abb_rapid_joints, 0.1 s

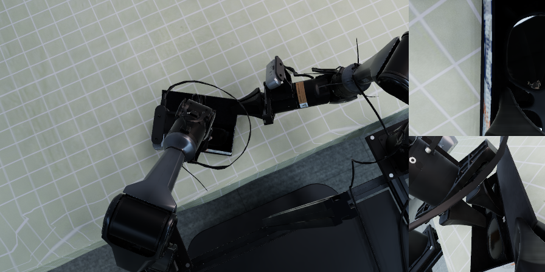R joints 35 106 -23 -41 -68 51, 211 15 69, 25 92 -30, 63 -39 -68, 2. L joints -44 91 -47 3 46 -105, 200 114 33, 6 -4 -100, 86 -51 7, 32. Camera -15 187 1172, 17 -7 -98, -40 -92 0
T_ROB_R: MoveAbsJ [35.1,106.0,-22.7,-41.3,-67.9,51.0], vmax, fine, tool0;
T_ROB_R: g_MoveTo 1.6;
T_ROB_L: MoveAbsJ [-44.3,91.0,-47.1,3.2,45.6,-105.3], vmax, fine, tool0;
T_ROB_L: g_MoveTo 31.8;

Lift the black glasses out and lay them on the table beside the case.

T_ROB_R: g_MoveTo 0.0;
T_ROB_L: MoveAbsJ [-45.0,91.0,-45.6,2.9,44.4,-106.0], vmax, fine, tool0;
T_ROB_L: g_MoveTo 33.0;
